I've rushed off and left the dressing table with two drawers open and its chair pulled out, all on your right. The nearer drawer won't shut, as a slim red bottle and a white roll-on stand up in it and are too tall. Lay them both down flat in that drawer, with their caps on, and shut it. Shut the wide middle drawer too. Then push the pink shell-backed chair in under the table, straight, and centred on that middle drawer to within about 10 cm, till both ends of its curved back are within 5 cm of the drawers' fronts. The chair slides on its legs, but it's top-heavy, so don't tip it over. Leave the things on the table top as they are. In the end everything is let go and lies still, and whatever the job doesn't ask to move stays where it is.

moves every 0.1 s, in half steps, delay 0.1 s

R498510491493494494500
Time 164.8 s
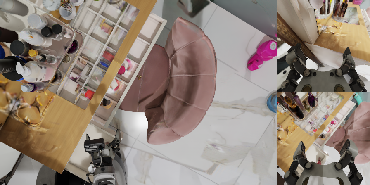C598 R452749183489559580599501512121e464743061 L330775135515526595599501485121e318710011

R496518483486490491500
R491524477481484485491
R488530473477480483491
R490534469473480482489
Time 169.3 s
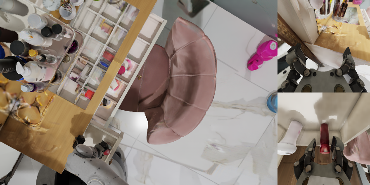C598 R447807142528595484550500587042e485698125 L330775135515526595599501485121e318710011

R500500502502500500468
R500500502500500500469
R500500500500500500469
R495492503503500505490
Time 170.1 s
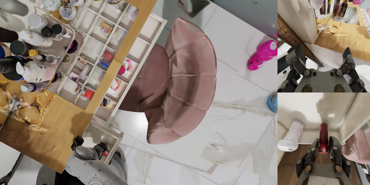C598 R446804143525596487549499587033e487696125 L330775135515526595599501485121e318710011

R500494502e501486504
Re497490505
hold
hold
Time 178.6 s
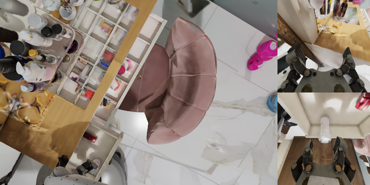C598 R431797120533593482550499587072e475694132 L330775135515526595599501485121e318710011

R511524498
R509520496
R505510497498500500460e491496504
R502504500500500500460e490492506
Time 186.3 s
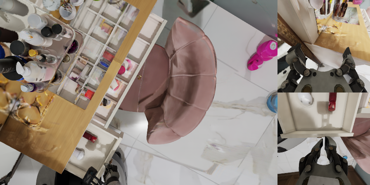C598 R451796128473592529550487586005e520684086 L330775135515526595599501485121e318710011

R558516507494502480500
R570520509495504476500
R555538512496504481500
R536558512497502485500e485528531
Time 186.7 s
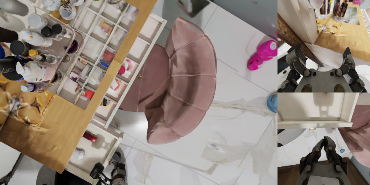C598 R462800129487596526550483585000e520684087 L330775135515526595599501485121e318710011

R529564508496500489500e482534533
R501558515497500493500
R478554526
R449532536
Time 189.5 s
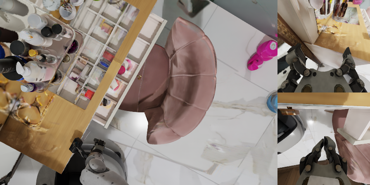C598 R439813151494597525549481585000e499702113 L330775135515526595599501485121e318710011

R544490504
R553490503e532488468
R542492503e527492471
R529494500
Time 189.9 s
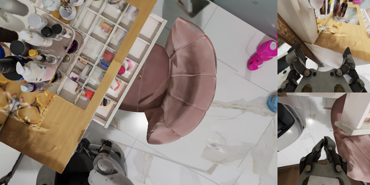C598 R447812151494597525549481585000e504699108 L330775135515526595599501485121e318710011

R519494506
R512492513
R509492516
R511494517
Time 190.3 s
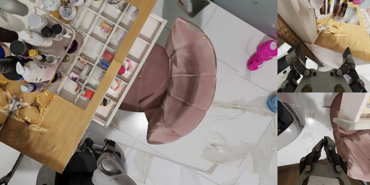C598 R451811152494597524549482585000e506698106 L330775135515526595599501485121e318710011

R509494514
R509494514
R509494514
R506496510
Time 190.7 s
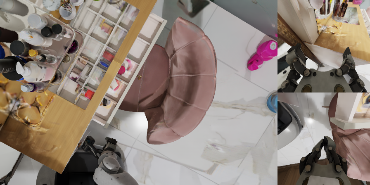C598 R452810154494597524549482585000e507697106 L330775135515526595599501485121e318710011

R503496505
hold
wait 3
R513506525
R528512551
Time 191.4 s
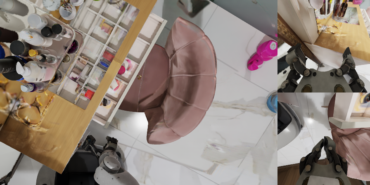C598 R453810156494597524549482585000e507697107 L330775135515526595599501485121e318710011

R538514568
R536514569
R534516567
R521508544
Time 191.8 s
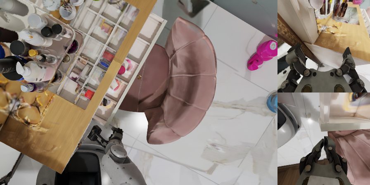C598 R460813168494597524549482585000e504698110 L330775135515526595599501485121e318710011

R490504537
R464506543
R446504548
R440502542
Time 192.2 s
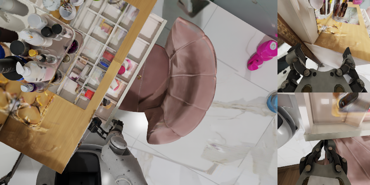C598 R459814176495597524550481585000e499700114 L330775135515526595599501485121e318710011

R425496541e454526525
R425496541e452526522
R435498533
R445500527
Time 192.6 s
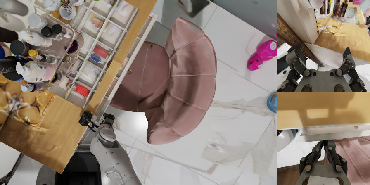C598 R448814183495597524549481585000e490704119 L330775135515526595599501485121e318710011

R457500519
R462500516
R475500509
R485498503
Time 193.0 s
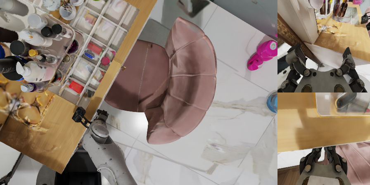C598 R441814187495597525549481585000e485706122 L330775135515526595599501485121e318710011

R516494485498498500500
R542490468
R564488461497502495500
R573490459497502493500
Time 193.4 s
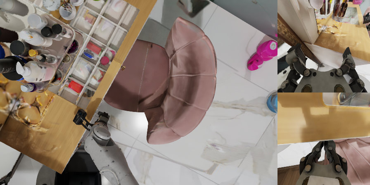C598 R445813183494597524549482585000e489704120 L330775135515526595599501485121e318710011

R566488459497500495500
R547492472e537494471
R549490472499502496514e536494469
R553488465498502498507
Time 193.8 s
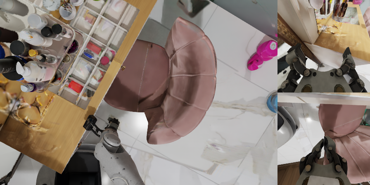C598 R456810177497597522549482585001e498701114 L330775135515526595599501485121e318710011

R566488459497504497505
R547492472
R557470472500508502531
R576448463501514506531
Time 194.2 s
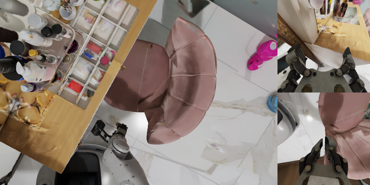C598 R466807170498598521551483585011e506697107 L330775135515526595599501485121e318710011

R589424468502526511540
R579412478504530517540
R557422490505526515540
R549440492504520511540
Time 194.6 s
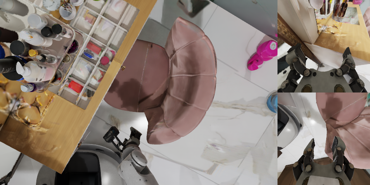C598 R480793165493597523565487575067e516689094 L330775135515526595599501485121e318710011

R524470495501510504540
R512490501502504500533
R500500500500500500518
R500500500500500500506
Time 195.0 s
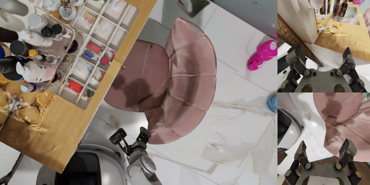C598 R484788164491597524570489570118e519685089 L330775135515526595599501485121e318710011

hold
hold
R503498505e500500500
R510494521504506501500e500504502
R518486541508514500500e497508503
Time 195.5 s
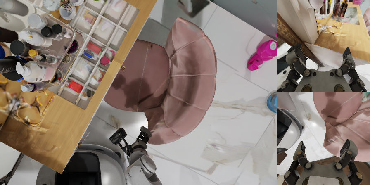C598 R485787165491596525571488570121e519685089 L330775135515526595599501485121e318710011

R525478561512520501500e496512507
R535472575516524502500e494514509
R547466584518530502500e492518510
R557462586518536504500e492522510
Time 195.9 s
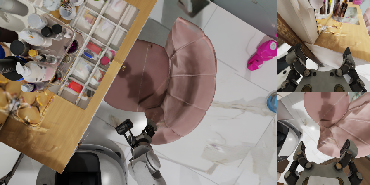C598 R491782178495593535581483557121e518688090 L330775135515526595599501485121e318710011

R565460584519540506500e490526510
R575460578519544508500e490528506
R586464566518548512500e489530506
R595470552515552514500e489532502
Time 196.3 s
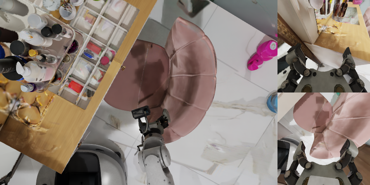C598 R506773195504588548594481528121e517692091 L330775135515526595599501485121e318710011

R601478535513554515500e488532499
R603488517512554519500e488532497
R603500498510554521500e489532494
R604512482506554520500e490532492
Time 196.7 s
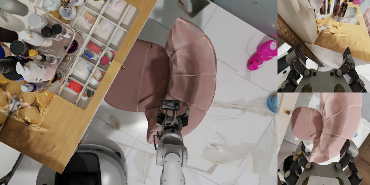C598 R527767202514583554599491489121e515698091 L330775135515526595599501485121e318710011

R595520470504550519500e490530492
R582526463502546519500e492526490
R571530458502540517500e492522490
R556528461501532515500e494518490
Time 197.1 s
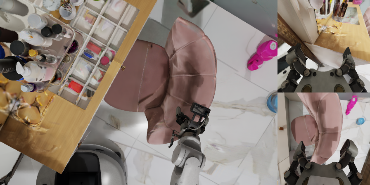C598 R546770196521584550590504456121e513703089 L330775135515526595599501485121e318710011

R540524466500524510500e495514493
R521516480501514506500e497510495
R506510491499504504500e498506500
R500506498
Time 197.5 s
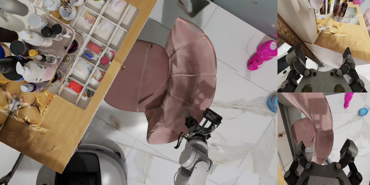C598 R553773191523585548582510444121e512706088 L330775135515526595599501485121e318710011

hold
hold
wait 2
R500530500
R500558500
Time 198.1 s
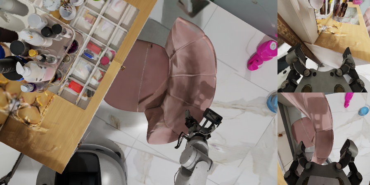C598 R553774191522585548582510444121e511706089 L330775135515526595599501485121e318710011

R497576497
R494578499
R496560499
R489546504
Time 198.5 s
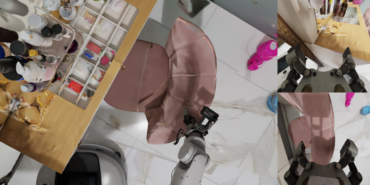C598 R553788191522585547582510444121e507711092 L330775135515526595599501485121e318710011

R486534509
R477520511
R475506513
R479498514
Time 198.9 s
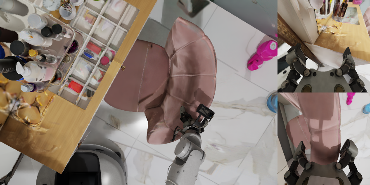C598 R551793192523585547582510443121e505713095 L330775135515526595599501485121e318710011

R477500513
R472500516
R465500519
R458500522
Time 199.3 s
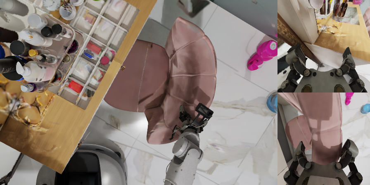C598 R550793192525585546581508442122e504713095 L330775135515526595599501485121e318710011

R452500524503498505500
R449500526503496505500
R447500527503496505500
R444500529505496505500
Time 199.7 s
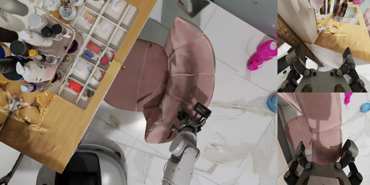C598 R548793193526586545580507440122e504714095 L330775135515526595599501485121e318710011

R444500529505494505500
R444500529505494505500
R444502529503496505500
R443502528503496505500
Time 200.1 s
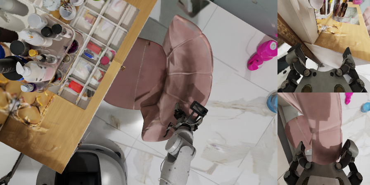C598 R545793195527585545579507439122e503714095 L330775135515526595599501485121e318710011

R441500528503494505500
R441500528503494507500
R443502526503494507500
R445502527505496505500
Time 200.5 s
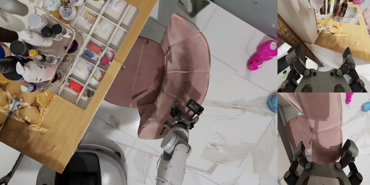C598 R541793197527585544579507439122e502715096 L330775135515526595599501485121e318710011

R443500526505496505500
R441502526503494507500
R441502526503494507500
R441502526503494505500
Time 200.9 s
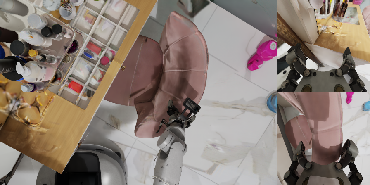C598 R537793198528585544578507438122e501716097 L330775135515526595599501485121e318710011

R441502524503494505500
R441502524503496505500
R443502524503496507500
R441502526503494507500
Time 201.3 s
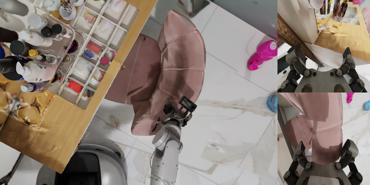C598 R533793200529585544577507437122e500717097 L330775135515526595599501485121e318710011

R441502524503494507500
R441502524503496505500
R441502524503496505500
R439502523503494507500
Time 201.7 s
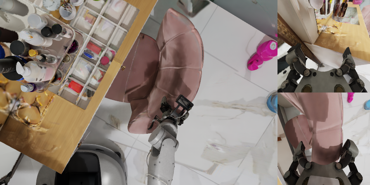C598 R530793201529585544576507436122e498718098 L330775135515526595599501485121e318710011

R439502523503494507500
R439502523503494507500
R439502523503494505500
R441502524503496505500
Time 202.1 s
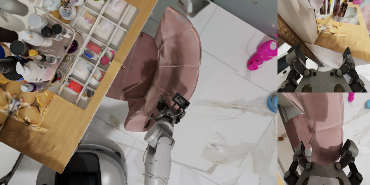C598 R526793203529585544576507436122e497718100 L330775135515526595599501485121e318710011

R441502524503496507500
R441500524503494507500
R442500522501494506500
R444500520501496504500
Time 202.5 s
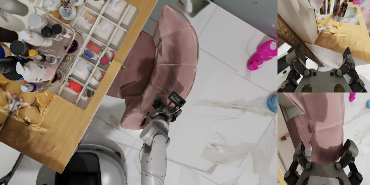C598 R522793205530585544576507435122e495719101 L330775135515526595599501485121e318710011

R444500522503496505500
R453500518503494505500
R453500518503494505500
R453500518503496505500
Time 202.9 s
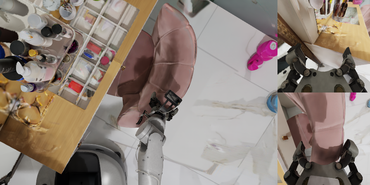C598 R518793206530585544575507434122e493720102 L330775135515526595599501485121e318710011

R453500518503496507500
R451500518503494507500
R451500518501494504500
R453500516501496504500
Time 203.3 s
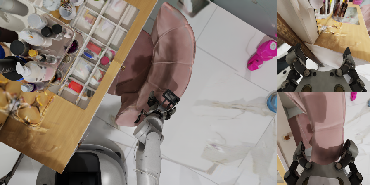C598 R516793207530585544575507434122e492720103 L330775135515526595599501485121e318710011

R458500515503496507500
R464500515503494507500
R469500512503494505500
R471500512503496505500
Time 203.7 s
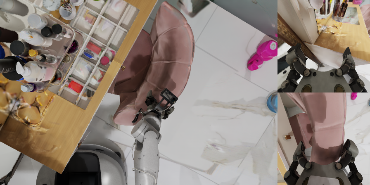C598 R514793208530585543575508434122e492720104 L330775135515526595599501485121e318710011

R471500512501496504500
R471500510501496504500
R471500510503494505500
R471500510503494505500
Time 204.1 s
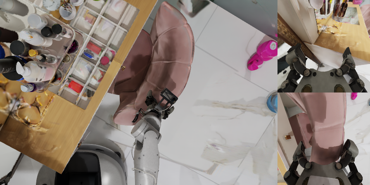C598 R514793208530585543575508434122e491720104 L330775135515526595599501485121e318710011

R471500510501494504500
R471500510501496504500
R471500510501496504500
R471500510503496505500
R471500510503494505500
R462500512501496504500
R455500517
R447500517503496505500
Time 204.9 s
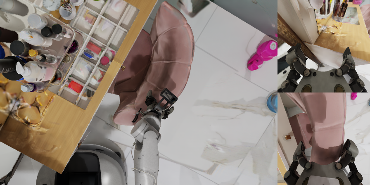C598 R514793208530585543574507434122e491720104 L330775135515526595599501485121e318710011

R445498518503496505500
R445500518503496505500
R443500518503496507500
R443500518501496506500
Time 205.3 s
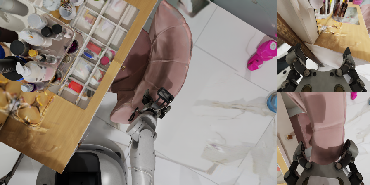C598 R510793209531585543573507432122e489721105 L330775135515526595599501485121e318710011

R443500518501496504500
R445500518503496505500
R445498518503496505500
R445500517501496506500
